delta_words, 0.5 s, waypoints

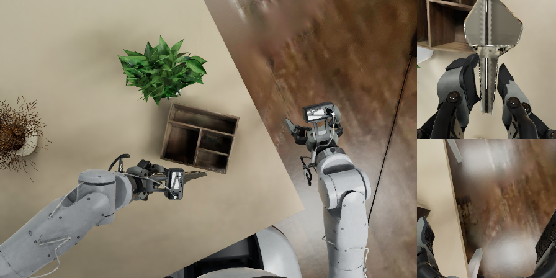R 261 1181 145, -18 61 77, 98 2 22, 121. L -130 1149 -19, 40 90 16, -6 20 -98, 20. Camera 1375, 0 100 7, 100 0 0

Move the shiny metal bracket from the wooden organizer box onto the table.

L left 71 down 95 near 97 tipnear 11 ccw 22 tipright 24 close 20
